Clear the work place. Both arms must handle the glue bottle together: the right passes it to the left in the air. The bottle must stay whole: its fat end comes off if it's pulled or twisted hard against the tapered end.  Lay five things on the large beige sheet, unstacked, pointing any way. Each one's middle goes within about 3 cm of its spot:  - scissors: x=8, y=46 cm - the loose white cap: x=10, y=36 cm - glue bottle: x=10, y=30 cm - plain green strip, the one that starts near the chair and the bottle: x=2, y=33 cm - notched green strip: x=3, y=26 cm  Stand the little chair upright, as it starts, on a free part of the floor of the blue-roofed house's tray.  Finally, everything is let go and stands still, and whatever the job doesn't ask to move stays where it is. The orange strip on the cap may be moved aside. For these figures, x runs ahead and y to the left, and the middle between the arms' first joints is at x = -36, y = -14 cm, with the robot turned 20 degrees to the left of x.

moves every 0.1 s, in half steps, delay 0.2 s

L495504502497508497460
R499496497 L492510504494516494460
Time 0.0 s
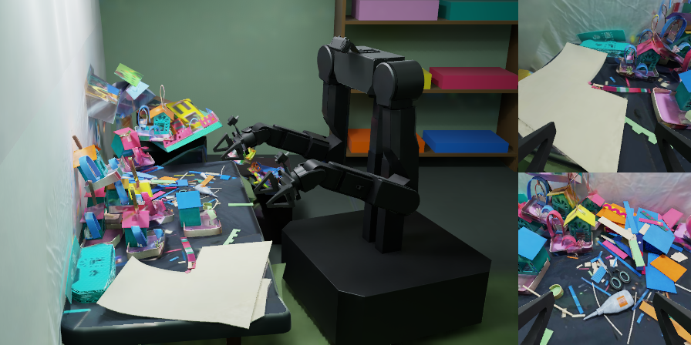C521 R461670745412537469467500594099e566681795 L499668636412535469466498594099e612681664

R499496497 L485520501488534487461
R499496497 L475530504481548481482
R499496497 L470532494476554479500
L469532498478558479500
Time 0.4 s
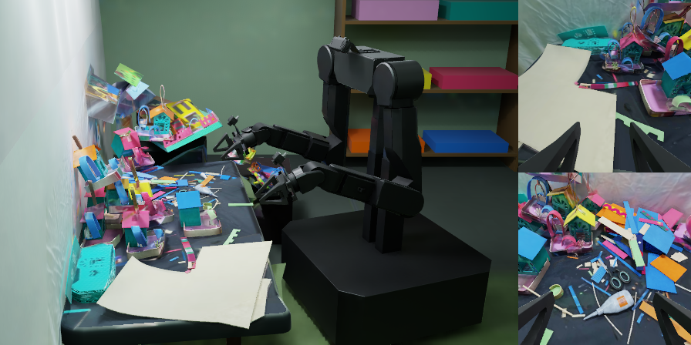C521 R461670745412537469467500594099e566681795 L496670640409538485485504599047e612679656

L473534493476556477500
L474536491476554477500
L473534493476556477500
L473534493478556477500
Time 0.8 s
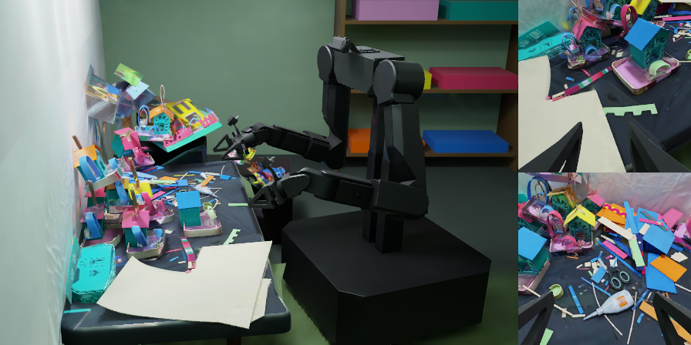C521 R461670745412537469467500594099e566681795 L491675644416551518531519593044e607668632

L473532486478554477500
L475534487479554476500
L472534488478552477500
L471534486475552476500
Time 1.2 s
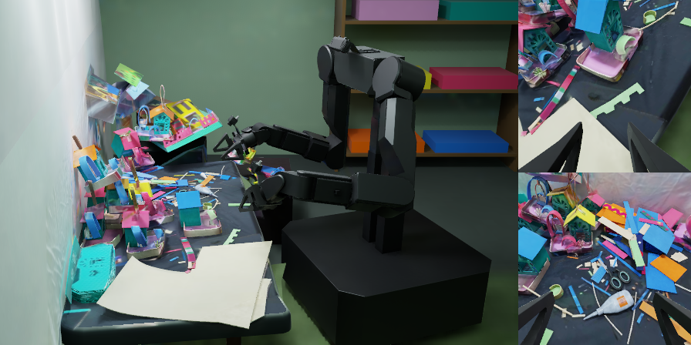C521 R461670745412537469467500594099e566681795 L487681647439566543572524565045e590654617

L471534492479554476500
L464530506481554476500
L466526513483554477500e353374514
L469526510478556477500e347354537
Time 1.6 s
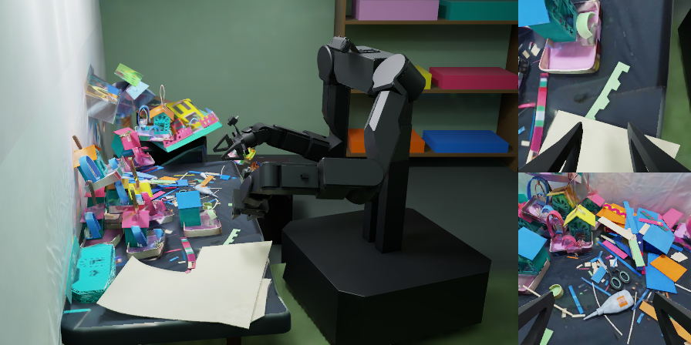C521 R461670745412537469467500594099e566681795 L483688646470581550595519524045e566638613

L477532492472552477500
L479532495475546481500
L487528493479530486500
L492520487484516490500
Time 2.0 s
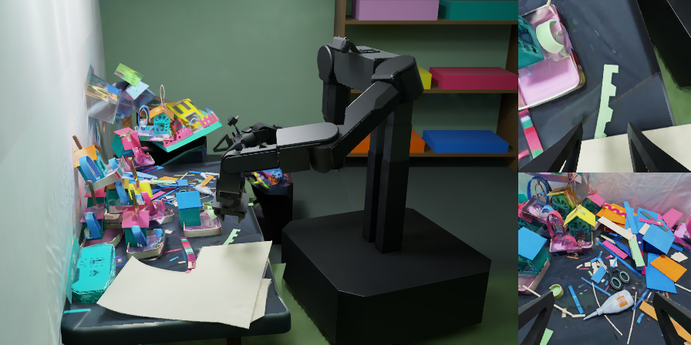C521 R461670745412537469467500594099e566681795 L477692651502588548598507483045e540616621

L494508481491504497500
L495500479492498499500
L494494494
L493494495
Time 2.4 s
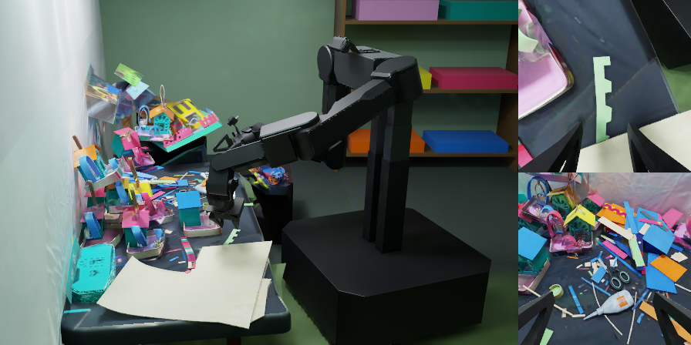C521 R461670745412537469467500594099e566681795 L476696650512591540596499471045e530611631

L493494495
L492494497
L494494498
hold
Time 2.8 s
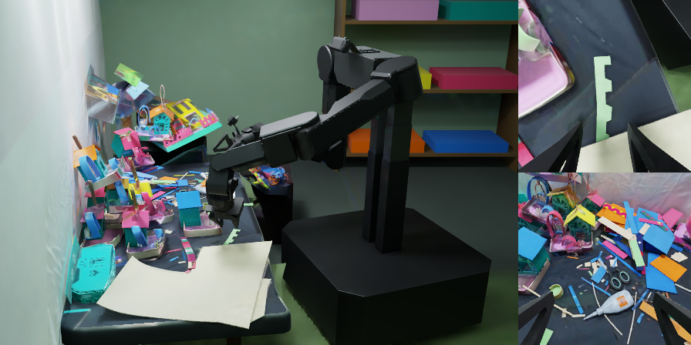C521 R461670745412537469467500594099e566681795 L476696650512591540596500472045e530611631

hold
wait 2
L502516507
L505532515
L510550525
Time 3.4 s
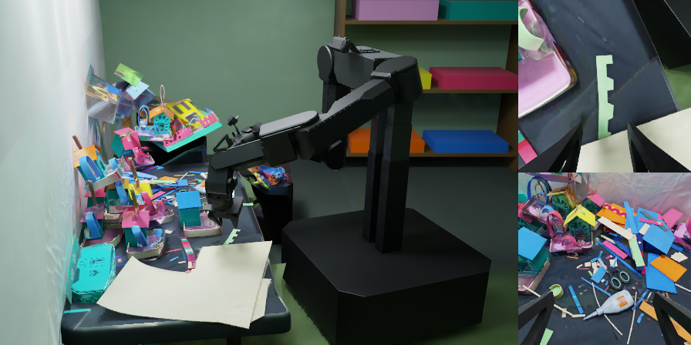C521 R461670745412537469467500594099e566681795 L475695649511591539596500472045e529611631

L521568531
L523564525504496495500
L517548517503496497500
L510530508
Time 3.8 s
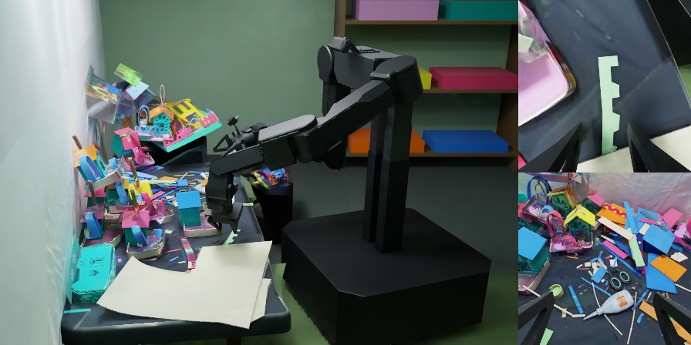C521 R461670745412537469467500594099e566681795 L475703653511592538596501471045e529614634

L510524508
L512520508
L512518508
L511514506
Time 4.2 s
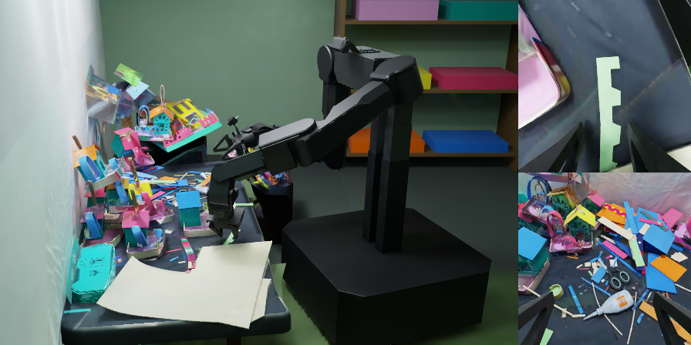C521 R461670745412537469467500594099e566681795 L475706653510592538596501472045e529617636

L513514507
L513514507
L513514507
L511512506
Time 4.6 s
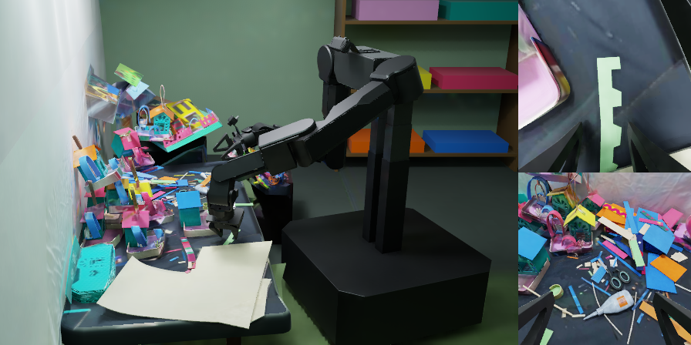C521 R461670745412537469467500594099e566681795 L475707653510592538596501472045e529618636

L506506502
L504504501
L504504501
L504504501
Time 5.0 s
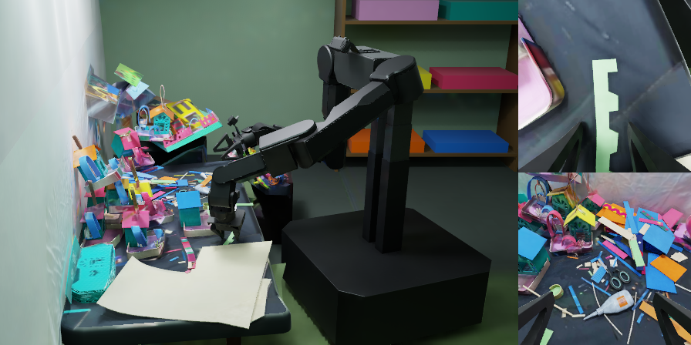C521 R461670745412537469467500594099e566681795 L476708654511592538596500472045e529619636

L504504501501500498460
L503502499501500498460
L502502501500500500469
L499502502500500500481
L501502498500502500481
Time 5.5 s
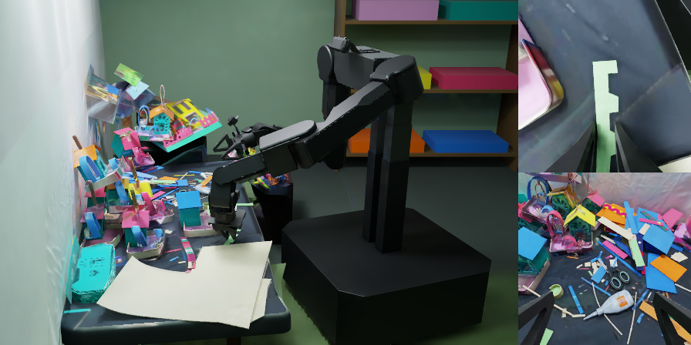C521 R461670745412537469467500594099e566681795 L477708654511591540596500473019e529619636

L500502500500502500481
hold
hold
hold
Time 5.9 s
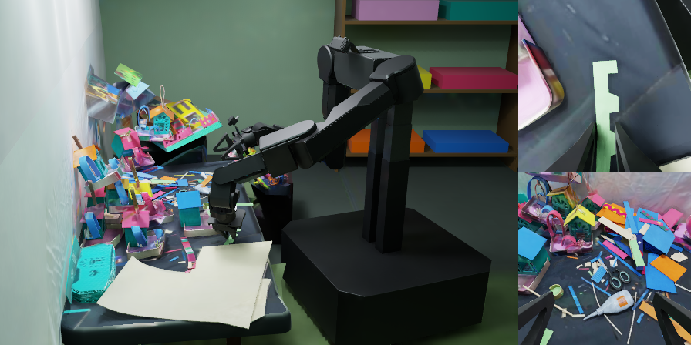C521 R461670745412537469467500594099e566681795 L477708654511591540596500473019e529619636

hold
L499498504502500501490
L498494506504500499490
L499492508510502497490
L497488508510502497490
L491492520
L487492538
L487478538
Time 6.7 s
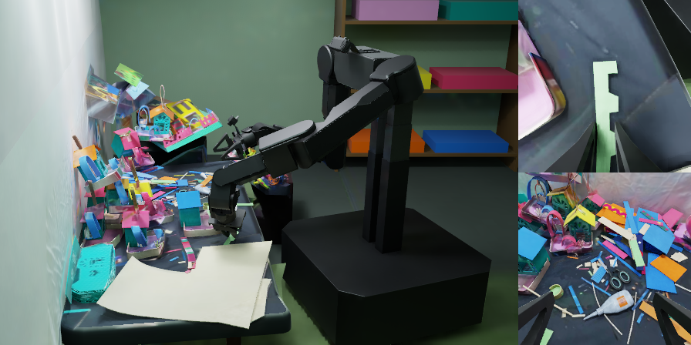C521 R461670745412537469467500594099e566681795 L477707656513588546596500473019e528619637

L489468530501500503490
L494454506494490504490
L496440488492480506490
L503448463500460506490
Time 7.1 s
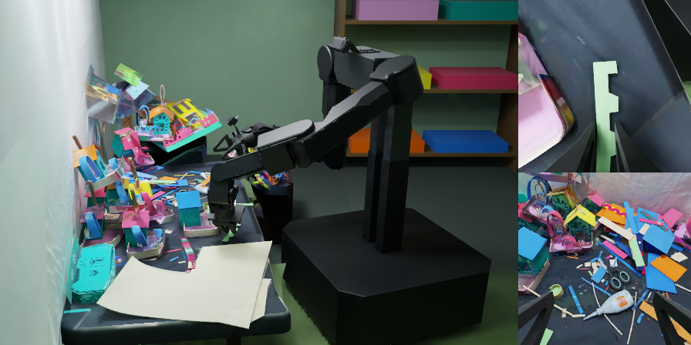C521 R461670745412537469467500594099e566681795 L477706662513590542597498474019e529620637

L513468458506442506490
L521486459509432505490
L518486460513428507490e622614467
L509476457514422509490e618576466
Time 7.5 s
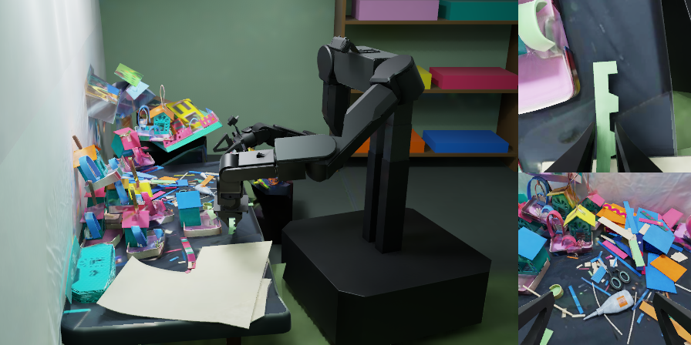C521 R461670745412537469467500594099e566681795 L478699655498592538600499505019e543630625

L526488420495428502490
L528484440504432506490
L520478462502438507490
L513472469503440510490
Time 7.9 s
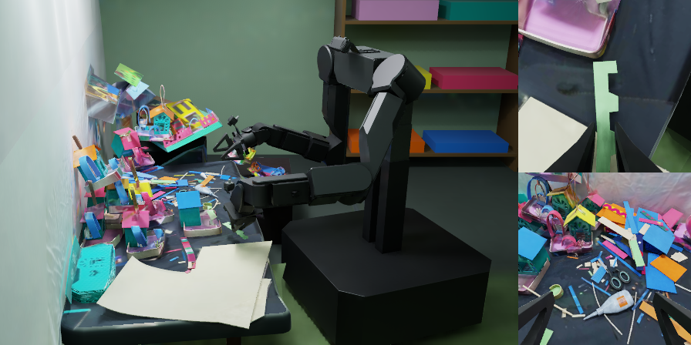C521 R461670745412537469467500594099e566681795 L482699646475590536581499559019e566648621

L514470467503438510490
L519476454500438506490
L515478459499442508490
L507496473501456509490
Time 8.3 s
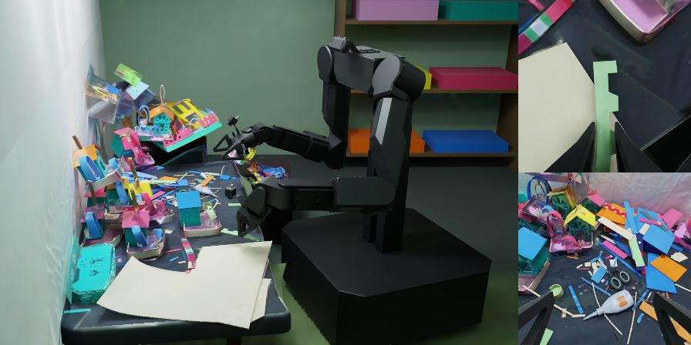C521 R461670745412537469467500594099e566681795 L486697638459589521542497591019e582659623

L501514492503470510490
L499526497501484504490
L497528501
L492514497
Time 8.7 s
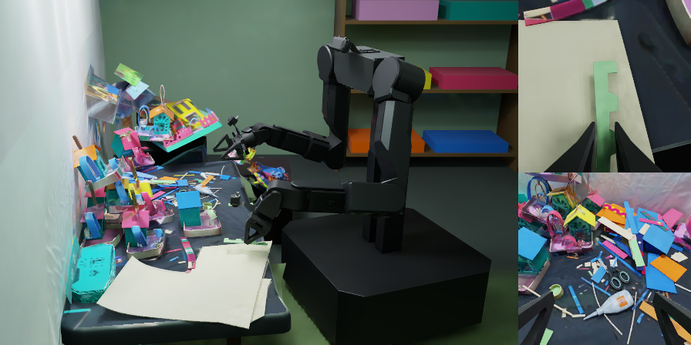C521 R461670745412537469467500594099e566681795 L489700631452588508513498599019e590665628

L496506501
L493498502
L493498502
L493498502
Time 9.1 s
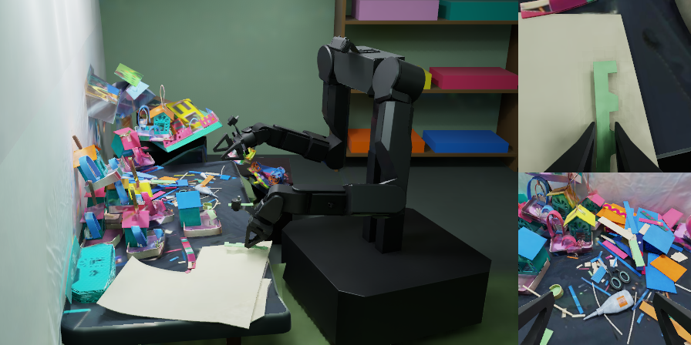C521 R461670745412537469467500594099e566681795 L489702631451587507511498599019e591665629

L493498502
L493496502
L494496500
L496496499
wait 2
R497506509498508495460 L498498499500498500515
R493512519497514490460 L498498499500498500515
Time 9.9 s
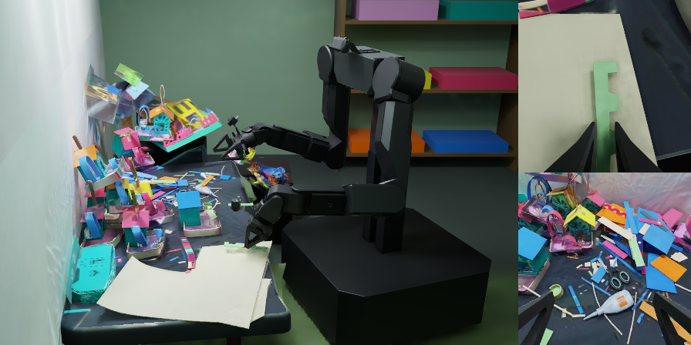C521 R461670745412537469467500594099e566681794 L489703631451587507511498599019e591666629

R484524533492532480460 L501480503500500500513
R476532549488546473469 L507464505
R473536548484550467485 L505448527
R473542552485552465500 L507442547
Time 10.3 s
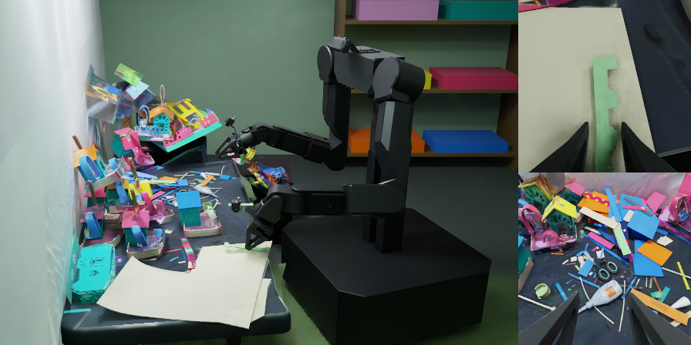C521 R459674752413546484484505599042e566682789 L490703631454588507511498599032e590666630

R469540551484554467500e440496447 L500458591501500504513
R472544549486554463500e427490459 L500486627502500501513
R470544549489550464500 L500502657504504499507e482534564
R469544553487552464500 L502504658503504499500e478528562
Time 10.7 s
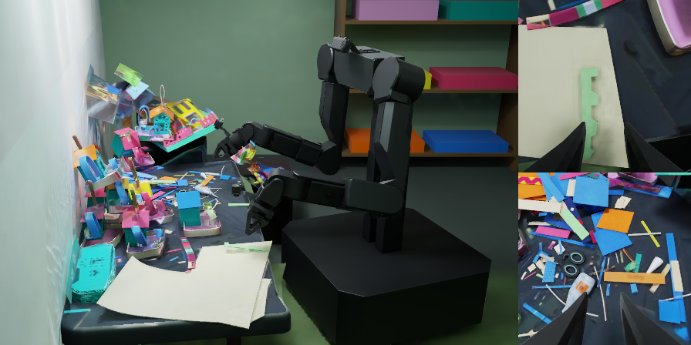C521 R455682764427567511527514595032e558682775 L489694640453588503508500600041e589668634

R475552546484552460500 L503502647499504497500
R473552548484552460500e409468476 L500502655503504497500
R476548544487546466500e416468485 L501504659506504496500
R474542548494538470500 L502506651505502498500
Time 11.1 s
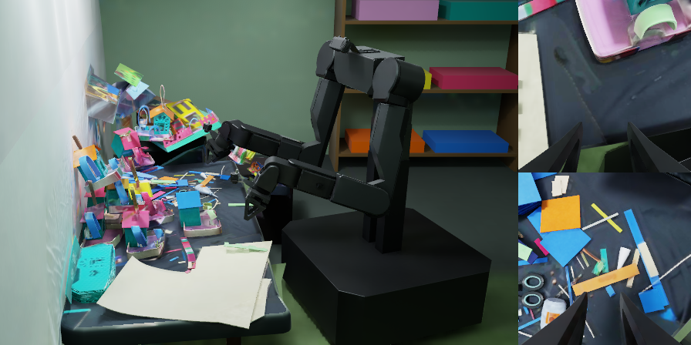C521 R451689776454584528565510575032e542678768 L488695669455589502507502600044e583674648

R484532545495530477500 L503510647504502495500
R488522534497518484500 L507514649503502492500
R495512520501508492500e486490486 L506520632503502492500e469500570
R497506514e497494480 L508520615503502492500e471494553
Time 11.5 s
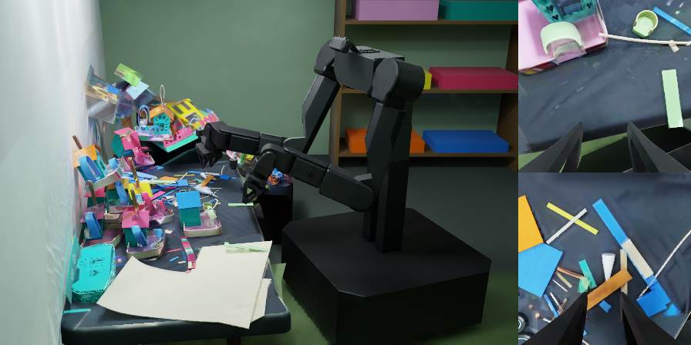C521 R447696782477592530583502556032e529673765 L486694698455589502507501600044e576678667

L505518570498502493500
R501504485 L501508545
R499502491 L500502517
R499500496 L501504504e491496490
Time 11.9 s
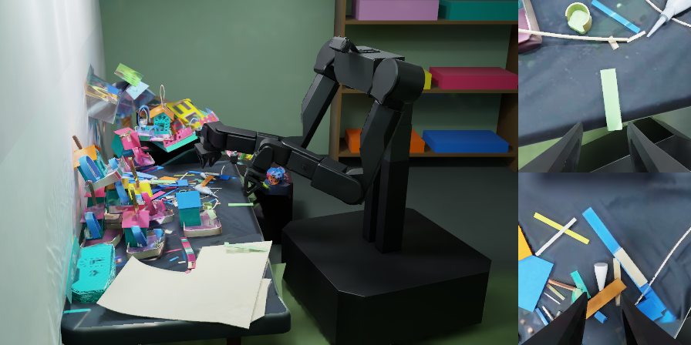C521 R447697786480593532584499554032e527672764 L487696718459591504508500600044e571677678

R499500496e500498487 L501504498e492496487
R499502496 L499502496
R500502494 L500504487
L502506488
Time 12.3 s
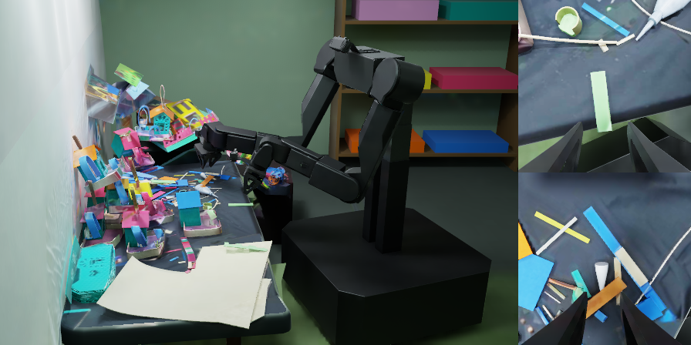C521 R447697785480593532584499554032e527672763 L487696721459591504508500600044e570677680

L501504492
L499500496
hold
hold
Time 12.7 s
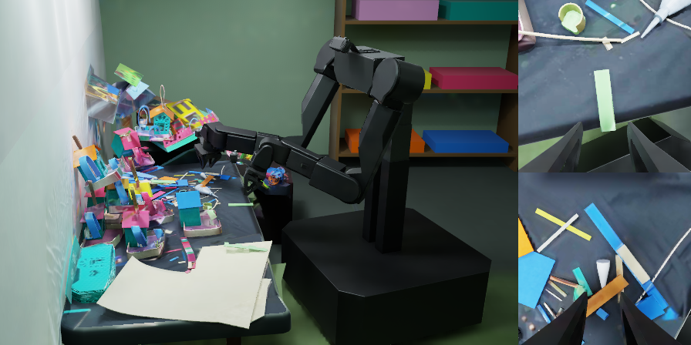C521 R447697785480593532584499554032e527672762 L487697720459591503508500600044e570677679

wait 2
L494514500
L489528502
L485548501
L480556502501498498500e481492489
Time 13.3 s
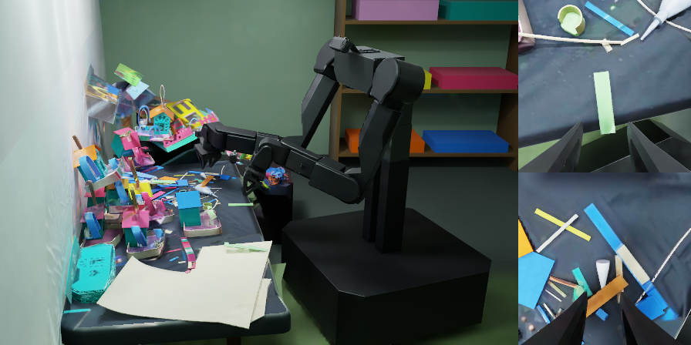C521 R447697785480593532584499554032e528672762 L486698720459591504508500600044e569677678

L486546504e476490485
L487530495494500500500
L496522499
L501518503
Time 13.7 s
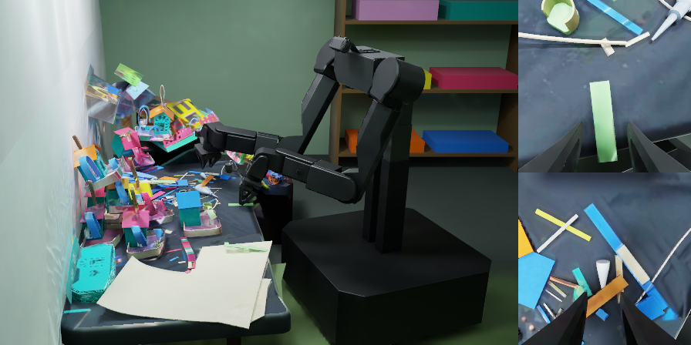C521 R447697785480593532584499554032e527672762 L483706720458591504507499600044e567676677

L501508504e489494490
L502508505e489494490
L503510503
L504508501
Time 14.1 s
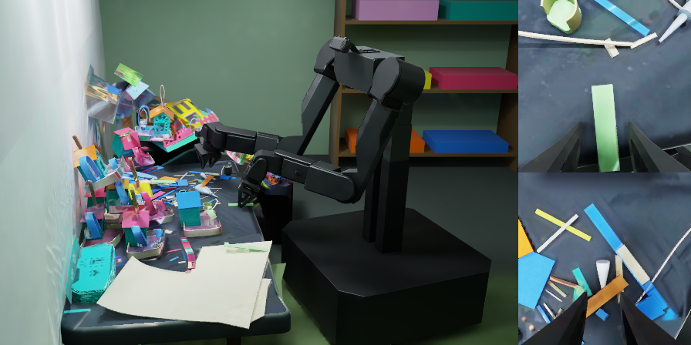C521 R447697785480593532584499554032e527672762 L482708720458591504506499600045e565675676

L504508501
L504508501
L504508501
L504508501
L504508501499502497460
L504508501499502497460
L506504502498502499470
